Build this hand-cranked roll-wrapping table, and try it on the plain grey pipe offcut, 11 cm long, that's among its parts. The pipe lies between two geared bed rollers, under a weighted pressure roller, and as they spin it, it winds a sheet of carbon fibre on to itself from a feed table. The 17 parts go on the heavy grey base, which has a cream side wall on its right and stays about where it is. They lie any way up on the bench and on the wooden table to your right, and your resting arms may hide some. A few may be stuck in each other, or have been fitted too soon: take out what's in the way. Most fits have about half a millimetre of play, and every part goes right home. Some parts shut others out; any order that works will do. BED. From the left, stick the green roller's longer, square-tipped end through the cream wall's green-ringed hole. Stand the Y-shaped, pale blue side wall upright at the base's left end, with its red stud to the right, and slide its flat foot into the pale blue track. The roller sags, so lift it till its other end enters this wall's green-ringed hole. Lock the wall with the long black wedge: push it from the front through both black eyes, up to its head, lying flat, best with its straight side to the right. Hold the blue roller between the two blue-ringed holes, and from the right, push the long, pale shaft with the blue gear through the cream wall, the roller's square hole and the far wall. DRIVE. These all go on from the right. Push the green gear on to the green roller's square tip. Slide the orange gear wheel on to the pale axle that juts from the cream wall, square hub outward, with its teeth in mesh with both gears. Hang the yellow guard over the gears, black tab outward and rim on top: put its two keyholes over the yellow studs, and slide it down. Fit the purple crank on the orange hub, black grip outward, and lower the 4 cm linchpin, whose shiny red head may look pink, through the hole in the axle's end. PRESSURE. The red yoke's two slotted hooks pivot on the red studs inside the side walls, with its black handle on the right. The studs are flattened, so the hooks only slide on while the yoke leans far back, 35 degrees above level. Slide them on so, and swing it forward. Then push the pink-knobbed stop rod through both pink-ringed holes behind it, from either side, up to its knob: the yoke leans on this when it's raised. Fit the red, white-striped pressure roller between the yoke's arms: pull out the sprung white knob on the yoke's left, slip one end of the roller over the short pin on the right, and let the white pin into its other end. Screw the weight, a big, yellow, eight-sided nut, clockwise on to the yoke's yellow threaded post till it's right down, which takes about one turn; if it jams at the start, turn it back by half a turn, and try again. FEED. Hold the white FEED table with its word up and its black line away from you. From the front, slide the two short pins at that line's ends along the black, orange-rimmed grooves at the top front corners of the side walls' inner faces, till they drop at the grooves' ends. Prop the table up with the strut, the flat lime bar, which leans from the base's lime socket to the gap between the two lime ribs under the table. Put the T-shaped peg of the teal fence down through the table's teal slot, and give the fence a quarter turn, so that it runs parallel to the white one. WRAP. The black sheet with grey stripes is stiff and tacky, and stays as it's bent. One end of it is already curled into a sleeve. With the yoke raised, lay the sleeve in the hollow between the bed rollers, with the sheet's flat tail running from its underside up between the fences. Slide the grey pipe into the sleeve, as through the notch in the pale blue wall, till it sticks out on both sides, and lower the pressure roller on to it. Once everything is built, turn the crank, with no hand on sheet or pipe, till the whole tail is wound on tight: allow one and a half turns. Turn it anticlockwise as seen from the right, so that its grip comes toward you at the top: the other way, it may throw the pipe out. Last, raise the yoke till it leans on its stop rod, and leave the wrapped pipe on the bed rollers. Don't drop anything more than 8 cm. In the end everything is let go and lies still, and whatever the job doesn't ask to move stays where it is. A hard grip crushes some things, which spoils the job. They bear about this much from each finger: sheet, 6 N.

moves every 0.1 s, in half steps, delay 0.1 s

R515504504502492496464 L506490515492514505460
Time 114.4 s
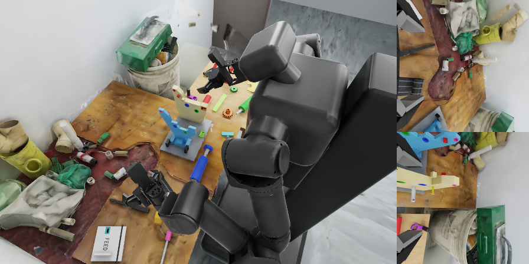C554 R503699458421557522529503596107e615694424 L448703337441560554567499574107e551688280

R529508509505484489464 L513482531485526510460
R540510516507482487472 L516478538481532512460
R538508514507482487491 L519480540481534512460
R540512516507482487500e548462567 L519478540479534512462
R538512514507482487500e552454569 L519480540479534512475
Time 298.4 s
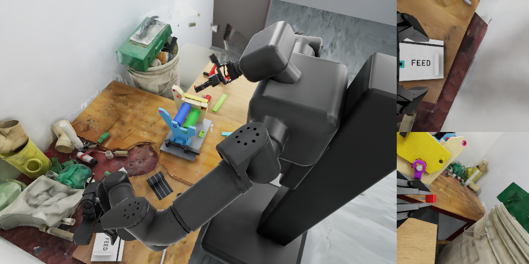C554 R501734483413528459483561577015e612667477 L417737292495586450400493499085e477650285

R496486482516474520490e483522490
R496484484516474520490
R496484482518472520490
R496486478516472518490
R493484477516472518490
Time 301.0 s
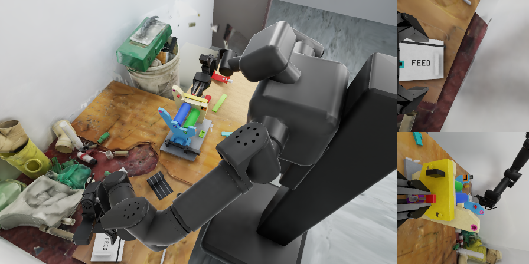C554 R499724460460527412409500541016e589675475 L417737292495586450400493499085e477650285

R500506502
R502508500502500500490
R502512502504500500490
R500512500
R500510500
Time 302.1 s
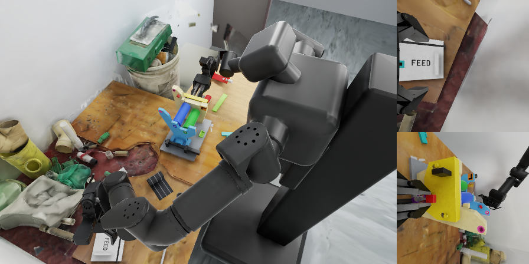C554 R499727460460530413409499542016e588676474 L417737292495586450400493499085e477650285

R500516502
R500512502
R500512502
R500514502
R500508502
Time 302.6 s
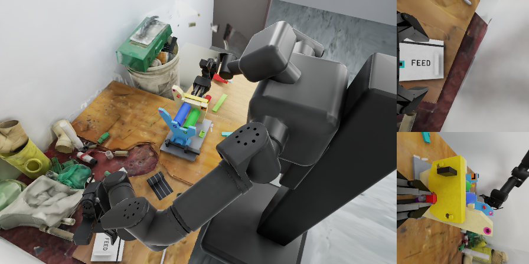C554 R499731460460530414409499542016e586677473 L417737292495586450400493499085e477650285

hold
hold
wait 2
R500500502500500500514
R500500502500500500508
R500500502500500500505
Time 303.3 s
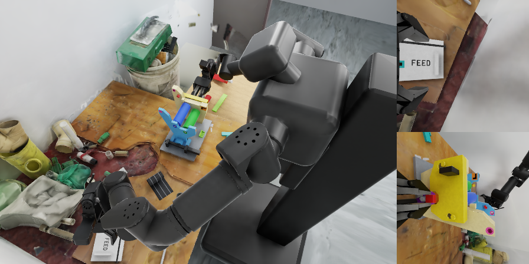C554 R499731460460530414409499542023e585678472 L417737292495586450400493499085e477650285

hold
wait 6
R511492525 L501518490
R524482552 L500536480498498502500
R523482560504500502500 L502538478
R515494547517494508500 L502542478
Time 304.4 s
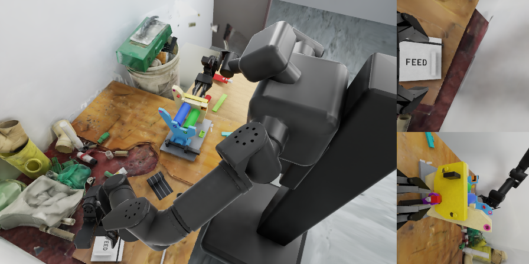C554 R503729468460530413409499541023e584676474 L417742289494586449400492498085e478653286

R508504535530490513500 L499546474
R501510524534488514540 L502538478e516534502
R500514518534486514540 L500526484e516532500
R497514512532486515536 L505520491
R495514513532486515517 L502510496
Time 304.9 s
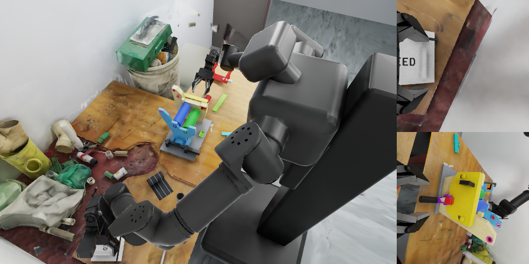C554 R504732473465550421406476526064e581673476 L417750284495586449400492498085e480658287

R495514513532486515507
R496512517534486514500
R496510519534486514500 L500502500500500500460
R492508521532486517500 L500502500500500500460
R489506523532486517500 L500500500500500500460
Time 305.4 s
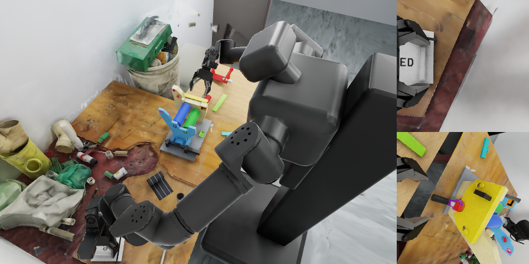C554 R502736477467567434409459503070e579670479 L416749284494586449400492497060e480659287

R485502530532486517500 L506502499500502500460e507508493
R480496536532486519500 L506500499500502500460e507508493
R475494543532486519500 L506502499500500498460
R470490554532486517500 L504502498
R464486558530486519500
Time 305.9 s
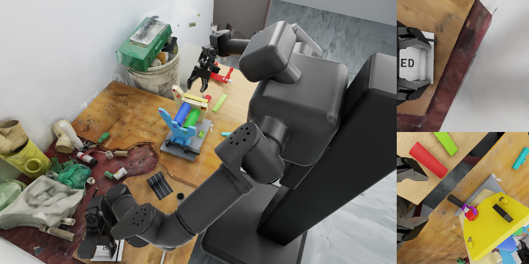C554 R498737487464580452417449477070e576665481 L417749284494586449400492498060e481659286

R461484551528484519500
R467484544528482519500
R477488529524476517500
R486490522522472516500
R492492515520470516500
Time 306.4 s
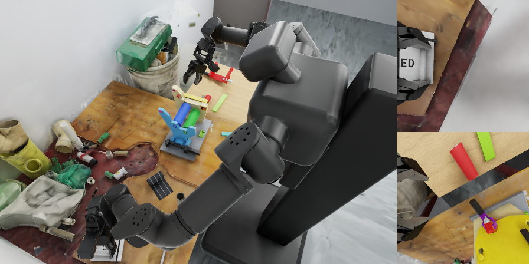C554 R491735496459583463434445450070e570658484 L417749284494586449400492498060e481659286

R497492508520468514500
R502496502517466512500
R502496496516466514500
R507498493515464512500
R511500491515464510500e518478514
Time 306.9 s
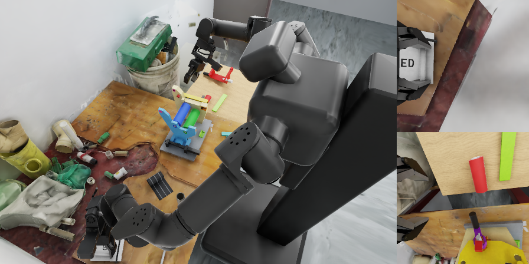C554 R492734496459583463460447425070e572654487 L417749284494586449400492498060e481659286

R511502487513464511500
R517504488513462509500
R516502484511462509500
R516500484511464511500
R520504484513464511500
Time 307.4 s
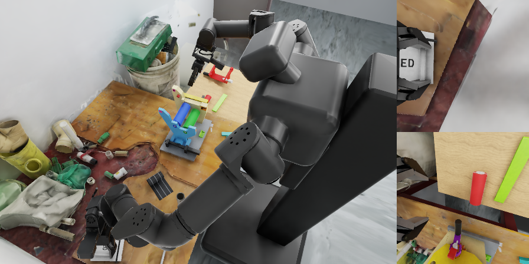C554 R494734493463584460493454411070e576650490 L417749284494586449400492498060e481659286

R522506483511464511500
R526508483511464511500
R530510485511464509500
R536510484511462509500
R536512484511462511500
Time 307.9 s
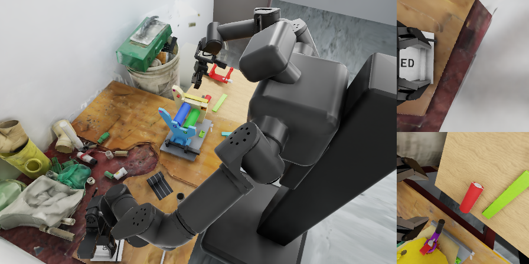C554 R500735490468585458527466410070e584648491 L417749284494586449400492498060e481659286

R547516487509464511500
R553518486509466511500
R563524489511466511500
R569526488510464513500
R575526488509464511500
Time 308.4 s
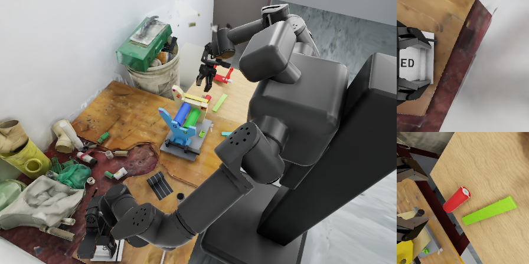C554 R512739488471586457559481421070e595644492 L417749284494586449400492498060e481659286

R577526489509466511500
R569524488507468511500
R562524493507474507500
R547518493507480505500
R528510495504488504500
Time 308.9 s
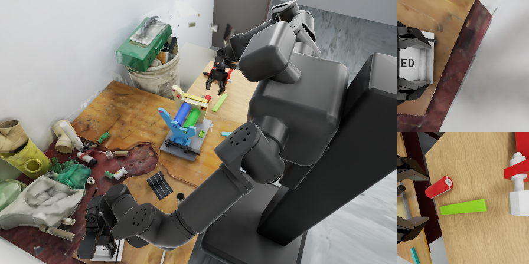C554 R526744486474587457578493438070e604641492 L417749284494586449400492498060e481659286

R524508495502490504500
R524508495502488504500
R528510499502490502500
R522508500502492502500
R520508500502492502500
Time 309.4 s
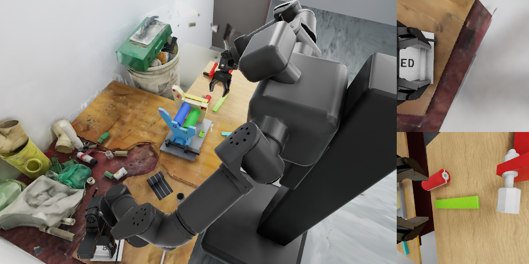C554 R531746485475587457584497445070e606640492 L417749284494586449400492498060e481659286

R518506498502494502500
R518506500502494502500
R518504498502494502500
R516506498502494502500
R512504499
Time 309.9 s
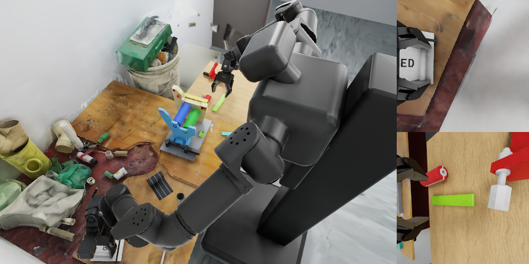C554 R534747485475587457586501450070e607639491 L417749284494586449400492498060e481659286

R506502499
R504502500
R504502500
R504502500
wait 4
R497516492500500498476 L504472502502502500490
R492534483500500498476 L506442503502506500490
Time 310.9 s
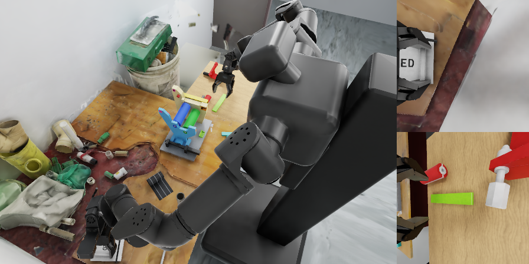C554 R534748485476587458587500450063e607640491 L418748284495586449400493499060e482658284

R489538477500500498484 L498432502500506502490
R490542479 L508444517504520504490
R487546477 L519452530508534503490
R490538479 L528462531508538501490
R492526485 L528470533508538501490
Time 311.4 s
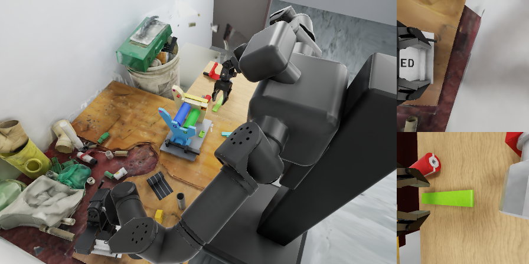C554 R532758479476587457587499451047e603646491 L421735289484588455402492519060e486648272

R495516494 L530474533508540501490
R497510494 L530474531508540503490
R498504498 L531474529508538503490
L532474531508538501490
R498500498500500500460 L530474531508538501490
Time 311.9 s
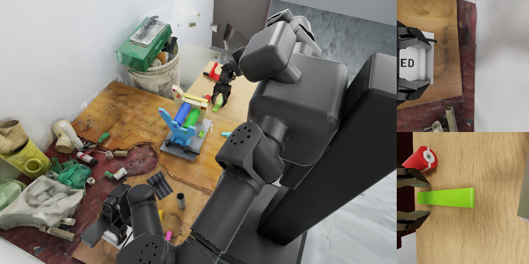C554 R531760479476587457587499450047e601648490 L429729297469590470415488552060e494639261

R498500498500500500460 L530472531508538501490
R498500498500500500466 L532472533508538501490
R498500498500500500476 L530472535508538501490
R498500498500500500476 L530470537508538501490
R498500498500500500476 L531468539508538503490
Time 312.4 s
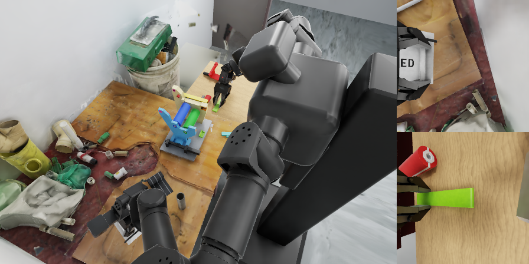C554 R531760479477588458587499450025e601648490 L438724306463592490439484577060e502631254

L529466543508538503490
L529466547508538503490
L528464551508538503490
L530462553508538503490
L529462557508536503490
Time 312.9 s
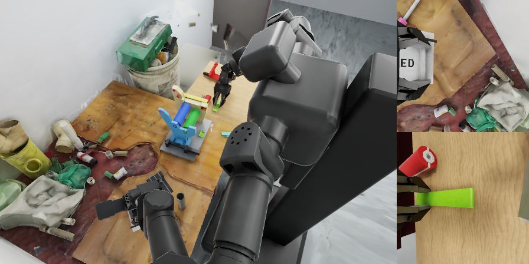C554 R531760479477588458587499450025e601649490 L447717319462592510470477593060e508624251

L527462559508534503490
L517472544506522503490
L515472543504520504490
L522470556504526502490e491492505
L521468560506526501490e487494506
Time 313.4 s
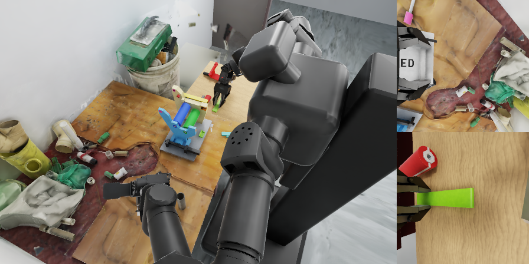C554 R531760479477587458587499450025e601649490 L453710331466591523493473596060e508623250

L527470559506526501490
L529470561506528501490
L525468564506526503490
L525468562506526503490
L531468563506528501490
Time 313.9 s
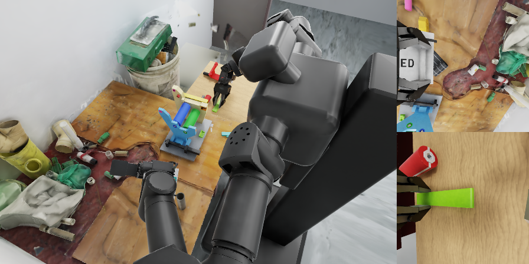C554 R531760478477587458587499450025e601649490 L461704345473590534515469594060e504624252

L529470559506526501490
L533470559506526501490
L539470558506528501490
L536472556508526501490
L538474554508526501490
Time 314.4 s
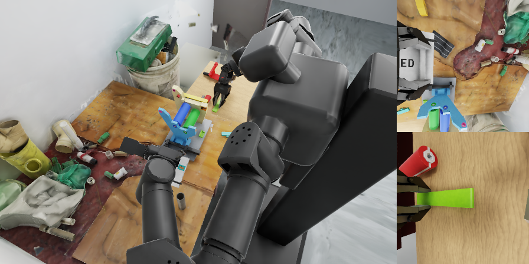C554 R531760478477587458587499450025e601648490 L470698359483588544537464586060e499629256

Re494492505 L544474555506528501490
Re494492505 L544474551506526501490
L546476549506526501490
L550476549506528501490
L550478549508526499490
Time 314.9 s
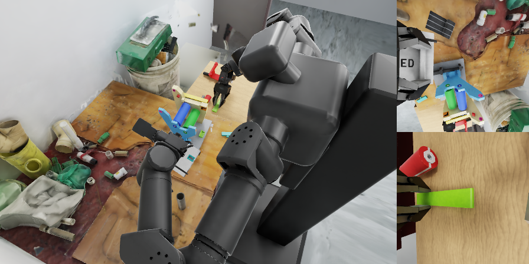C554 R531760479476587458587499450025e600648490 L483694372495586550556461573060e492635262

L549478545508526499490
L555480544506526501490
L553480544506526501490e474542539
L559482544508528499490e475546543
L557484544508526497490
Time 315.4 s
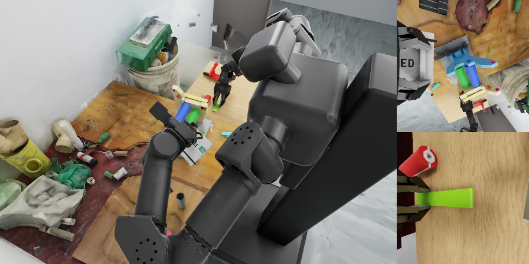C554 R531760479477587458587499450025e600648491 L497690382508583555571457555060e484643271

L553484540506524499490
L551490545506526499490
L554496548506530499490
L543498540506524501490
L537504542506526501490
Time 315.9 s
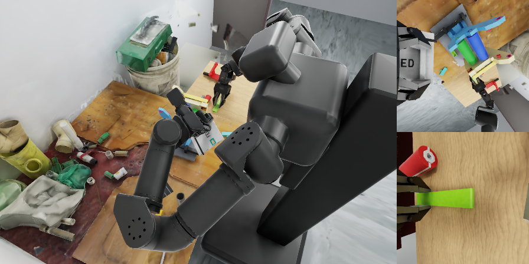C554 R531760479477587458587499450025e600648491 L510688393522581555582454535060e478652286

L542510550506532499490
L531506541504524500490
L527514541504524502490
L530524551504532502490e493530581
L524516538504522500490
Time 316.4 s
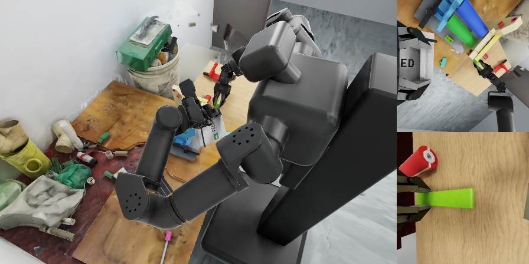C554 R531760479477587458587499450025e600648491 L519693404536579549588454510060e474657302

L519520540504522500490
L521530548504530502490
L519522540504522500490
L516522536504520500490
L515528541504524502490
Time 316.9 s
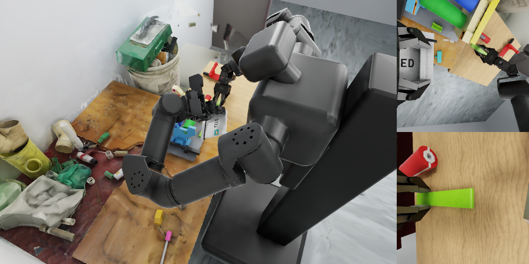C554 R531760479477587458587499450025e600648491 L524700413545578543588454490060e474662319

L517524540502524502490
L509510523502512500490
L506506519502510500490
L506512521502512500490e491480525
L509508523504510500490e489472523
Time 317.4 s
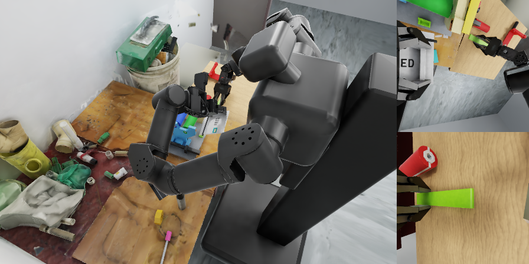C554 R531760479477587458587499450025e600648491 L528705420552577537585453476060e476664329

L502508516502508504490
L504506514502508502490
L503504512502508500490
L503504510e491478513
L503504512500504502490e489474513
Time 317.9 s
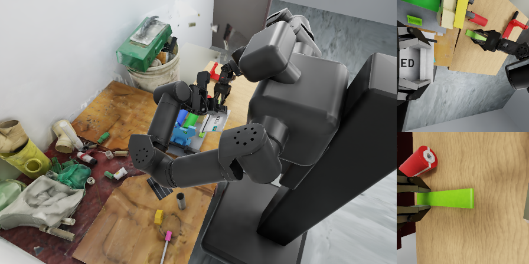C554 R531760479477587458587499450025e600648491 L529707423554577535584455470060e475660334

L501504508500506502490
L501502510502506500490
L501500506
L498498504
L500496504
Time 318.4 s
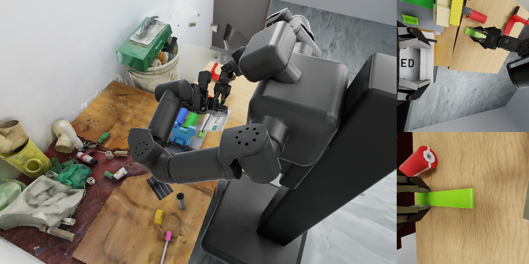C554 R531760479477587458587499450025e600648491 L529709424555577532583455467060e474658335

L500496504
L500496504
L498496502
L498496502
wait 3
L492498505500494502490
L485498508500490502490
L485500508502490500490
L485504506500490500490
L490504503500492500490
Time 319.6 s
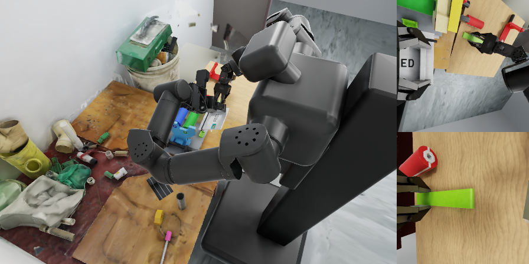C554 R531760479477587458587499450025e600648491 L527708426552577537586456472060e474658335

L490502503
L490502503e494488501
L492502505500502498490e492484505
L494504501498504500490
L494504499498508502490
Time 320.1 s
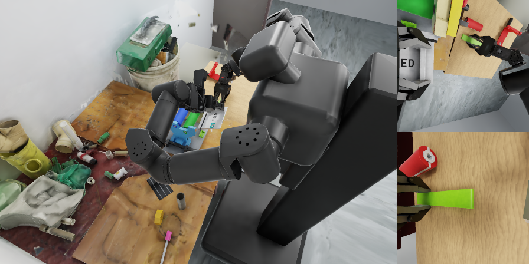C554 R531760479477587458587499450025e600648491 L525708427552576537585455472060e473656335

L494502499500510502490
L494502499
L496504498
L498504498
L498504498
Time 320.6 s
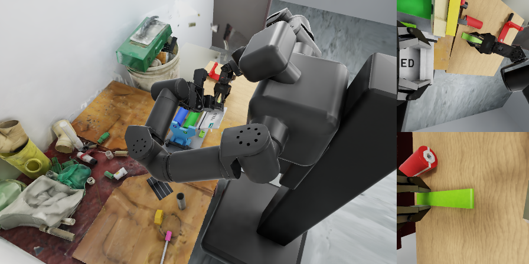C554 R531760479477587458587499450025e600648491 L525708427554577535584456468060e473655336

L498504498
L498504498
L498504500
L498502500
L496502500
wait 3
L492502501
L488502501
L484502502
L482502502
L478504504
L477504507
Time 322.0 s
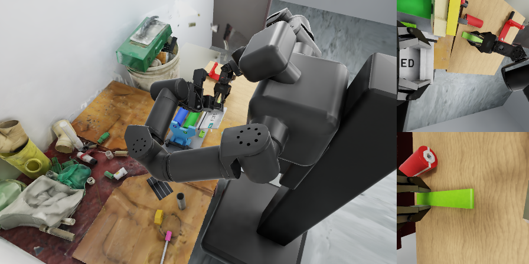C554 R531760479477587458587499450025e600648491 L525708427556576534582454467060e472655336

L475504507
L475504507501496506490
L475504507501496506490
L475504507501496506490
L475504507501496506490
